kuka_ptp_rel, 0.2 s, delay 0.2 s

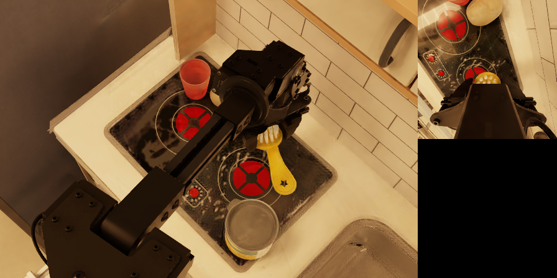R joints 11 13 4 1 71 -57, 336 65 83, -1 -1 -100, 92 -39 -1, 39. Camera 77 -92 728, 29 29 -91, 71 -71 0

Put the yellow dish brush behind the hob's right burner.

PTP_REL {A1 -0.46, A2 1.08, A3 0.46, A4 0.06, A5 -1.60, A6 -0.49}
GRIP(0.0)
